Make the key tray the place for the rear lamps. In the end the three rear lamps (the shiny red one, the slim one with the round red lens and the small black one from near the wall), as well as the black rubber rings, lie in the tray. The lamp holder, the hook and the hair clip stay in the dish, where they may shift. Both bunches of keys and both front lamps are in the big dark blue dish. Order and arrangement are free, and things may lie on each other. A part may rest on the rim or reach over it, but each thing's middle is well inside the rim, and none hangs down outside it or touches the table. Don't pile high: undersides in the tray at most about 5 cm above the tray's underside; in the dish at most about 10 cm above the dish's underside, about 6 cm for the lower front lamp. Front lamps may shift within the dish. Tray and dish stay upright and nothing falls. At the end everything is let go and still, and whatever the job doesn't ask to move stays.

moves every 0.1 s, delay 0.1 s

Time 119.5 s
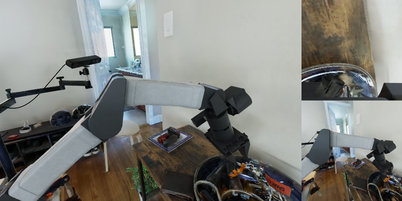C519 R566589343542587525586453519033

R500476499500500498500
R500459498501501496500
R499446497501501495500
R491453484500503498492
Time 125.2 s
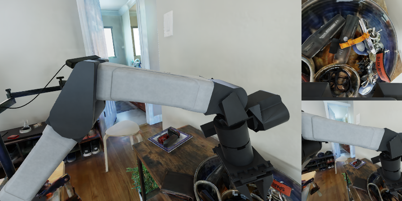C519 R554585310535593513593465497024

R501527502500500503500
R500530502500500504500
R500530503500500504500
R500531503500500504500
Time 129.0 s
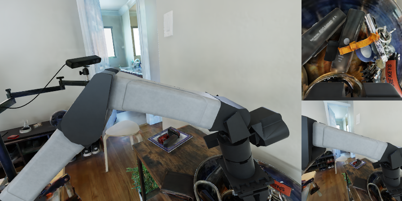C519 R556594310534593512594466497003

hold
hold
R500502502
R500502501
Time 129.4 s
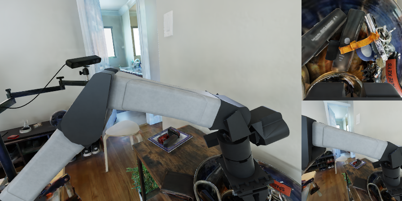C519 R556594310533594511594467497003

R500502501
R500502501
R500502501
R500502501
R500502501
R500502501
R500502501
R500502501
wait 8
R500488500500499499498
R500474500
R500455500500500497498
R500437500500500496498
R499429505498499494498
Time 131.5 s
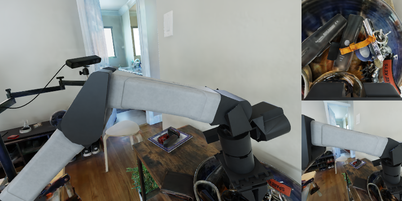C519 R555590311532594514595468497003

R496424512497499493498
R489442524497497494498
R484457533497496495498
R482469537497496496498
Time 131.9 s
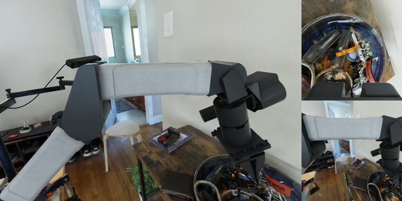C519 R556577316535592516594465499003

R489477523497498496498
R493481520497499495498
R493482520497499494498
R492481526497499493498
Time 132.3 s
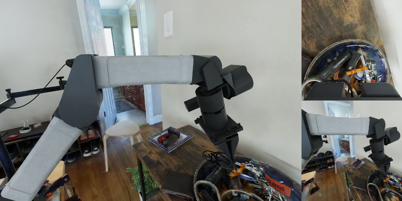C519 R548575331530593520594468506003

R498476520497499491498
R500473525498499489498
R501474526498499489498
R498476528498499489498
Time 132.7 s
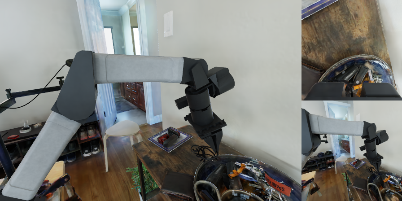C519 R543576341527594522595470511003

R502476521497499489498
R501477523497499490498
R502476524498499489498
R500477528498499489498
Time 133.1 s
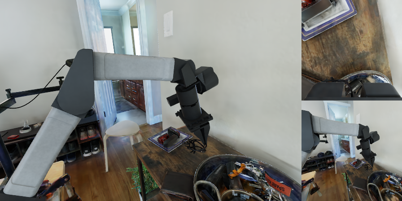C519 R539576352527593524594469516003

R502477522498500489498
R501477524498500490498
R501477525499500490498
R500478528499499490498
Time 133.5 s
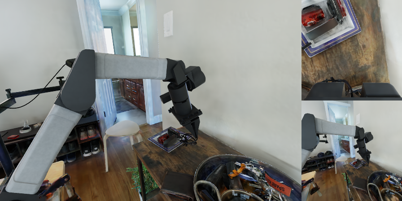C519 R535577363526593525593468521003

R504478523499500490498
R504479526499499489498
R506480528499499489498
R504484533499499490498
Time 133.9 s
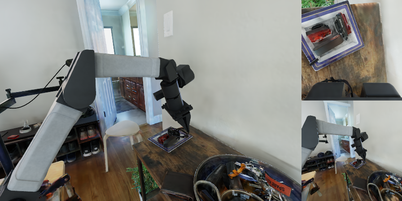C519 R530576373526593527591467526003

R506486526499500491498
R504491527499500492498
R502494527498500493498
R502494532498499493498
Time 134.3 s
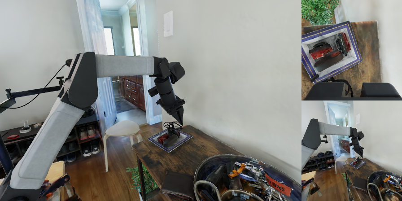C519 R527574385527592530589464530003

R503493524498500493498
R500498525497499494498
R500503524497500495498
R502505525497500495498
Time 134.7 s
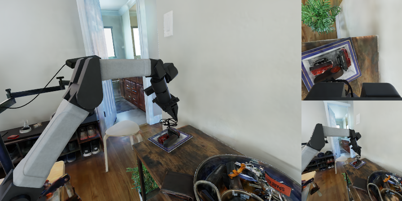C519 R523576396526591532587463534003

R502513519496500495498
R504516510496501496498
R508515502496502496498
R512514499496503495498
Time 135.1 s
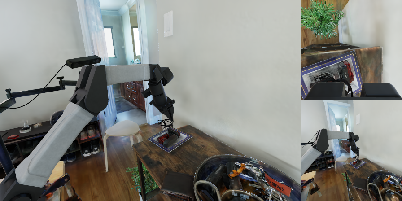C519 R520580403524592532586465538003

R513510498497503494498
R513510497497503494498
R513508497497503494498
R514506498498503494498
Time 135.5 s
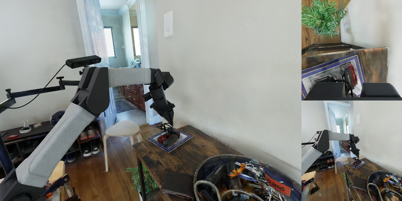C519 R520586403522593530586467538003

R514506499498503494498
R513508498498503494498
R513509497497503494498
R512507497497503494498
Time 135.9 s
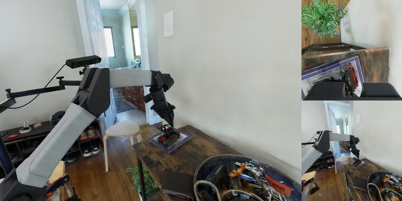C519 R520587404522593530586467538003

R513502498498503494498
R513499498498503494498
R513499498498503494498
R513498498498502494498
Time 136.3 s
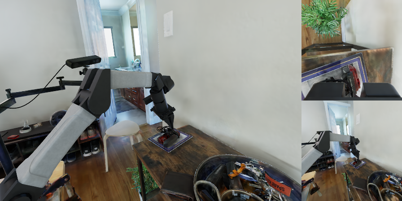C519 R520590403521593529587468538003

R513497498498502493498
R512495499499502493498
R510495500500501495498
R506496500500501497498
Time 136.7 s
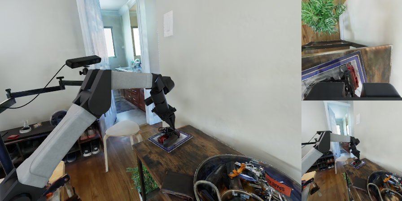C519 R522590403525593527586465537003

R503498500
R502498500
hold
hold
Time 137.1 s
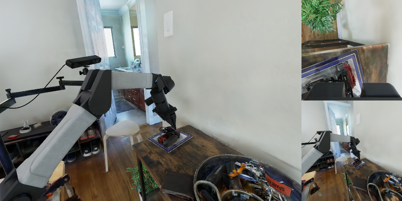C519 R523590403528592527586464537003

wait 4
R499501499
R499501499
R498501499
R498501499
R498501499
R498501499
R498501499
R498501499
R499501499
R499501499499500500514
R499501499499500500514
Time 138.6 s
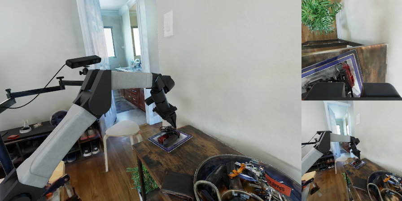C519 R523589403528592527585463537003

R499501499500500500513
hold
hold
R502496502
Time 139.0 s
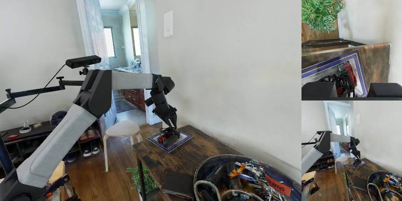C519 R523591402527593526586465537015

R502495502
R501482501
R499469500502500498500
R496451497503500497500
R493437495503500496500
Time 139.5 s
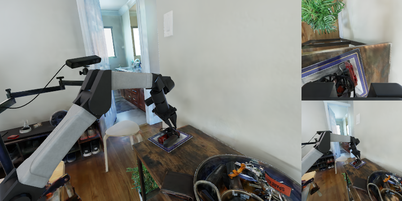C519 R522589402527593526586465537015

R480430488503500496500
R469427484503500497500
R463439481502500498500
R463455483
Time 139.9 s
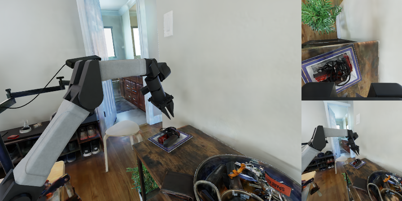C519 R518571399529591529585461536015

R474479489
R486496493
R495502495
R497502495
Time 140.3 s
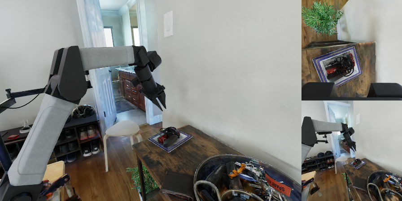C519 R511563397530590531584460536015

R497500495
R497500496
R497500496
R498498498
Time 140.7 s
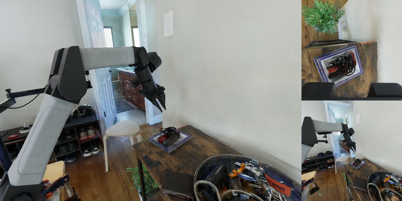C519 R511563396529591530585461536015

R498498499
R499497500
R499496501
R500497501
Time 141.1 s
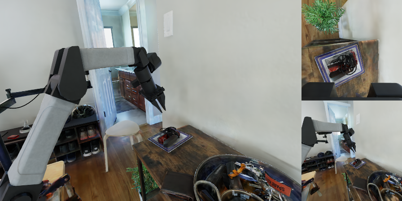C519 R510564396529591528585462536015

R500497500
R500496500
R500497500
R500497500
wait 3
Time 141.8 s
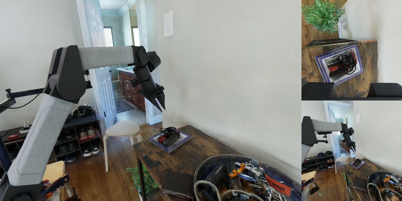C519 R510563395530591529585461536015

hold
hold
hold
hold
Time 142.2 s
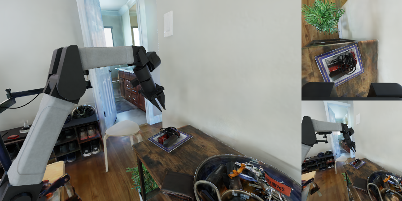C519 R510563395530591529585461536015

hold
hold
hold
hold
